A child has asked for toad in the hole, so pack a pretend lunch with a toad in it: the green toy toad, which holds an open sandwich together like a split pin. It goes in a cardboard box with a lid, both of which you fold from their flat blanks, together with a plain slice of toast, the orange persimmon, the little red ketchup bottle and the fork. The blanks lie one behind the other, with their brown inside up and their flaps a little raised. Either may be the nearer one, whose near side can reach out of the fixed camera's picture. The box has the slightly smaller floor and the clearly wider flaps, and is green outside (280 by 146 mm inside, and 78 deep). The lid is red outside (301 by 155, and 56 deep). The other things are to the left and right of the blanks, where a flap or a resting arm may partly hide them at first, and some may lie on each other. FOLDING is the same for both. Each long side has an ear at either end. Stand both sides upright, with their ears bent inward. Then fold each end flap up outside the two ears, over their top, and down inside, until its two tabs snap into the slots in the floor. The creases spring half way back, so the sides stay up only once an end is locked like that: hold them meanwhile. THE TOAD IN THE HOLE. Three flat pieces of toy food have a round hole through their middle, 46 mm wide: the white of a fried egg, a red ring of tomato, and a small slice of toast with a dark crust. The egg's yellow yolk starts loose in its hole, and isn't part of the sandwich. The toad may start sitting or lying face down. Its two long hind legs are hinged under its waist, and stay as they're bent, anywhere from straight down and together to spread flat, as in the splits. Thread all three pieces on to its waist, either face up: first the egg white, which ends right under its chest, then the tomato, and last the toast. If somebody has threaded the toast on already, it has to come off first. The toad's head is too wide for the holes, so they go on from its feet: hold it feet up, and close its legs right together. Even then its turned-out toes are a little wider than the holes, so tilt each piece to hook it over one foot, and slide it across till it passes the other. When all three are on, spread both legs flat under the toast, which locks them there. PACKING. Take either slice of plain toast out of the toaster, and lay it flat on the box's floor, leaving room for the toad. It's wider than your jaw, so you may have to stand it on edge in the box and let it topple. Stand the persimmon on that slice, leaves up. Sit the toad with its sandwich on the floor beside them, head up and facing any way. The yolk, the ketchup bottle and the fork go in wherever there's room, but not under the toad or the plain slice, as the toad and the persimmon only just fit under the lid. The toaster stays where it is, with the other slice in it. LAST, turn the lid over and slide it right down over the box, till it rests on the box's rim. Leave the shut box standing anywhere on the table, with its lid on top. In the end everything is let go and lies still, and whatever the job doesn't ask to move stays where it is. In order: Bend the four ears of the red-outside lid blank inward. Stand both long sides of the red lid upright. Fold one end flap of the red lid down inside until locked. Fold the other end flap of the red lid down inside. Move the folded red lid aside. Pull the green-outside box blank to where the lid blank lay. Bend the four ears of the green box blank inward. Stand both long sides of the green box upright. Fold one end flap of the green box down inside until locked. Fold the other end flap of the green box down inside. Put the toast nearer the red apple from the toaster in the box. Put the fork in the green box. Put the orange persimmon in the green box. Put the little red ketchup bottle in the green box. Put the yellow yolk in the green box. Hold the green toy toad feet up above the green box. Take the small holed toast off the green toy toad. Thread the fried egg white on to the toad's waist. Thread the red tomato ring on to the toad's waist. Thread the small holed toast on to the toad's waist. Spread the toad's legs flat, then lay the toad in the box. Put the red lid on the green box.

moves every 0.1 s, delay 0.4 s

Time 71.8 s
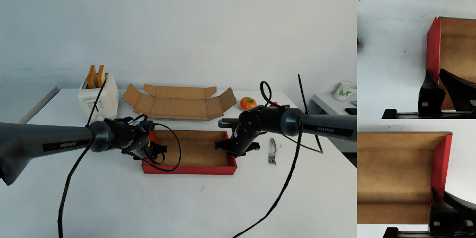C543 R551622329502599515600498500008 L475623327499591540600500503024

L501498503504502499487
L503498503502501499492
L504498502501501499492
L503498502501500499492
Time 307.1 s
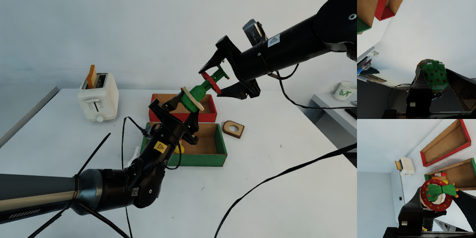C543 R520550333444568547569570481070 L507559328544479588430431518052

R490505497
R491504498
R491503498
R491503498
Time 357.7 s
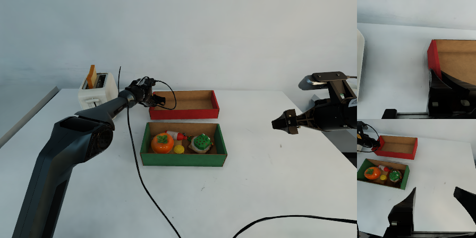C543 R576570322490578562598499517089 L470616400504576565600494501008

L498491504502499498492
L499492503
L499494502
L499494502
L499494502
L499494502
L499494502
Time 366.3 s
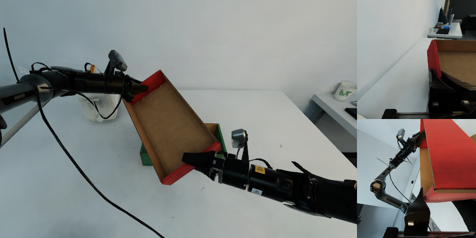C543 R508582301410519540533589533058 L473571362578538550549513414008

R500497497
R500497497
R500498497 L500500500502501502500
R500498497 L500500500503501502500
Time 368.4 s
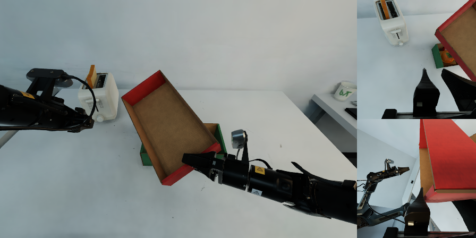C543 R508583300410519540533588533058 L440571318512580558599496485039

R500497498 L497496504504501504500
R499497498 L497495504504501503500
R499496498 L497495504504501503500
R499496498 L497495504503501503500
R500496498 L497495504503501503500
R500497498 L497495504504501503500
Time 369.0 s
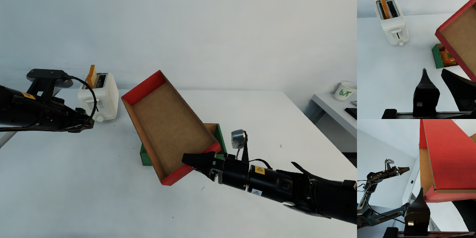C543 R508583300410519540533588533058 L441571318512580558599496485039

R505496505512500496490 L497495504504501503500
R510496512524501491490 L497495504503501503500
R514496517533502486490 L497495504503501503500
R517496520536503484490 L497495504504501503500
R518496521536503483490 L497496504504501503500
R519496521535503483490 L497495504504501503500
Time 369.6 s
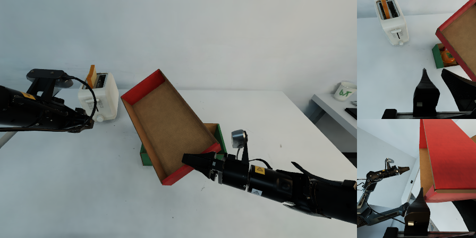C543 R509583301411519541537583541058 L441571318512580558599496485039

R520496520535503482490 L497495504504501503500
R520496519534503481490 L497495504504501503500
R520496519533504480490 L497495504503501503500
R521496519533504479490 L497495504503501503500
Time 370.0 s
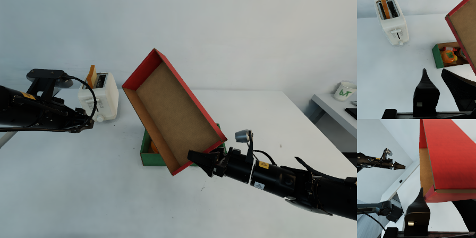C543 R514582308416518552553548570058 L441571318512580558599496485039

R522496518532504478490 L498496504503501503500
R522497518532504477490 L498496504503501503500
R522497517531504477490 L498496504503501503500
R523496517530504476490 L498496504503501502500
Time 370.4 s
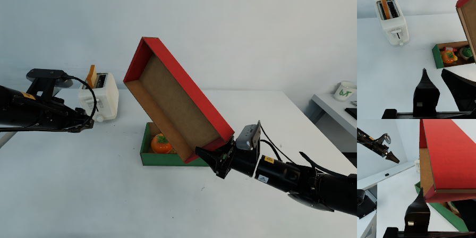C543 R520582314421516560561511578058 L440571318512580558599496485039

R523496516529504476490 L498496504503501502500
R524496516529504475490 L498496503503501502500
R524496515528505474490 L498496503503501502500
R525496514527505474490 L498496503502501502500
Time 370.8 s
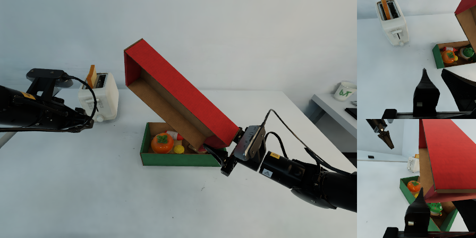C543 R526582319428515568560466572058 L440571318511580559599497485039

R525497514526505474490 L499497503502501502500
R526497514525505473490 L499497503503501502500
R526496513525505472490 L498496503503501502500
R526496512524505472490 L498496503502501502500
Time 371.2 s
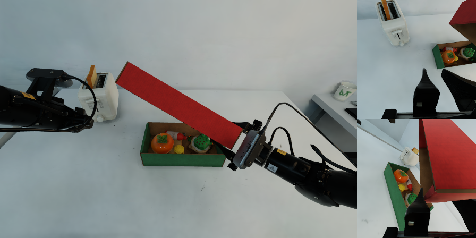C543 R534583324436514576543425550058 L440571318511580559599497485039

R526496511523505471490 L498497503502501502500
R526496511522505471490 L499497503502501502500
R519496507515504481490 L506499515497493492500
R511497504508503492490 L512501527491486482500
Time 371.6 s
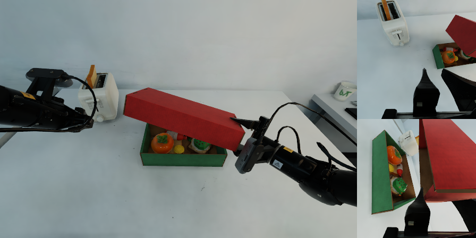C543 R541583328443512581518406527058 L440571318511580559599497485039

R505497501 L518505536486480474500
R503497500 L523509537483478471500
R502497500500501503490 L524512537481477471500
R502497500500500503490 L525513537480477471500
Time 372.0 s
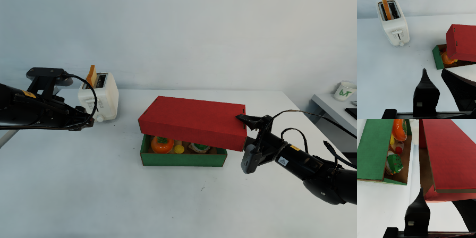C543 R547583331448512585492401509058 L441571321513581557599490492039

R502497500500500503490 L526516536479477472500
R501497500500501503490 L526518536478477473500
R500496500500500504490 L526520535477477475500
R500497500500500504490 L526522534476477476500
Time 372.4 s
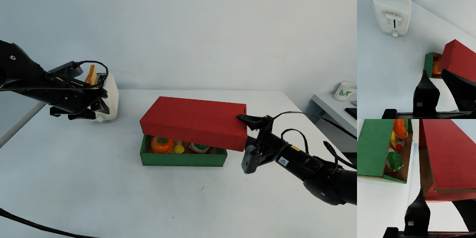C543 R547583331449511585491401508058 L449575336528585544586457527039

R500497500500500504490 L527524532475477477500
R500497499500500503490 L527526530474477477500
R500496499500500503490 L527528528473478478500
R500496499500500503490 L527530527472478479500
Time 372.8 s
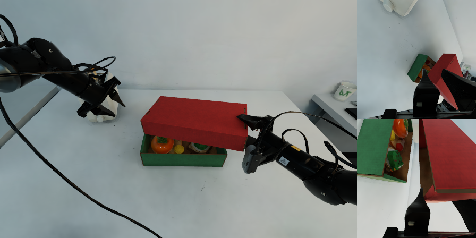C543 R548584331449511585491401508058 L455581346540585533564448557039

R500496499500500503490 L520520517481486486500
R500496499500500503490 L512510507490494493500
R500496499500500503490 L506501501498500498500
R500496499500500503490 L504498501
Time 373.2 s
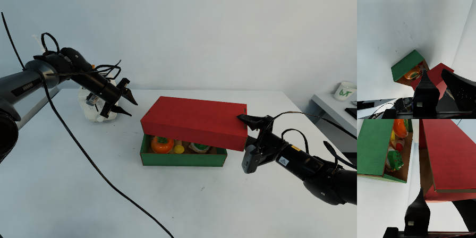C543 R548584331449511585491401508058 L462591357554581522531457585039

R500497499 L503498501
R500497499 L503498501
R500497499 L503499500
R500497499 L503499500
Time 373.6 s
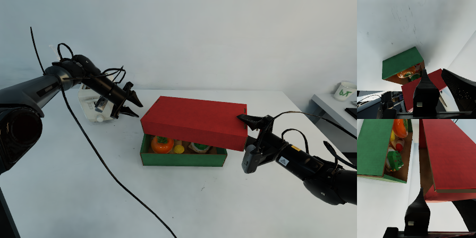C543 R548584331449511585493401509058 L464594359557580518522464590039

R500497499 L503500500
R500497499 L503500500
L503500500
L503499500
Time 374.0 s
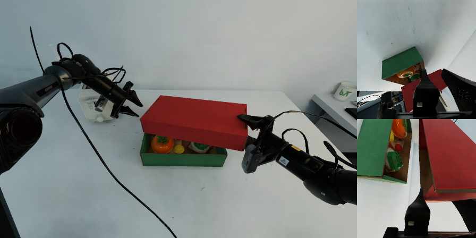C543 R548583331449511585493401509058 L464594359557580518522463590039

L503500500
L503500500
L503499500
L502500500
L502500500
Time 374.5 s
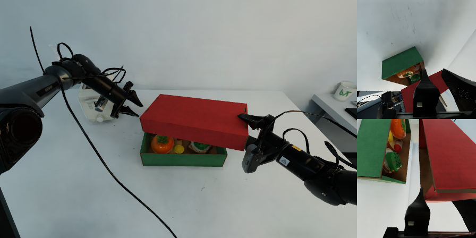C543 R548583331449510585494401508058 L464594359557580518522463590039

L502500500
L502500500
L502500500
L502500500
L502500500
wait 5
R505515500498500501490
R510529500496500501490
R510531500496500501490
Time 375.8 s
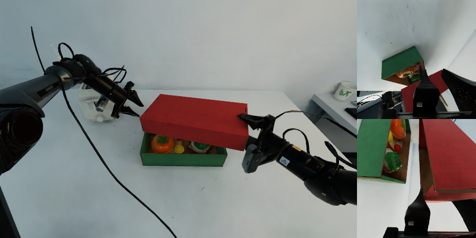C543 R548583331449510585494401508058 L465594359558580518523463590039

R506529500
R502525500
R500517500500500499540
R501510501500500499540
